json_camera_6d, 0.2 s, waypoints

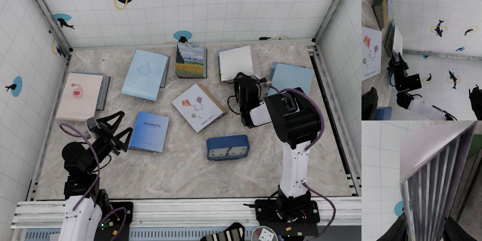R 242 -169 1086, 4 -68 73, 23 72 66, 33. L -176 9 852, 60 -71 36, -14 -54 -83, 91. Camera 943, -5 -49 -87
{"right": {"position": [0.242, -0.169, 1.086], "rotation": [0.972, -0.147, -0.184, 0.233, 0.718, 0.655], "gripper": 0.033}, "left": {"position": [-0.176, 0.009, 0.852], "rotation": [-0.788, -0.445, 0.426, -0.141, -0.542, -0.828], "gripper": 0.091}}

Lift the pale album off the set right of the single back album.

{"right": {"position": [0.246, -0.192, 1.055], "rotation": [0.968, -0.128, -0.215, 0.244, 0.666, 0.705], "gripper": 0.000}, "left": {"position": [-0.176, 0.009, 0.852], "rotation": [-0.788, -0.445, 0.425, -0.140, -0.542, -0.829], "gripper": 0.092}}
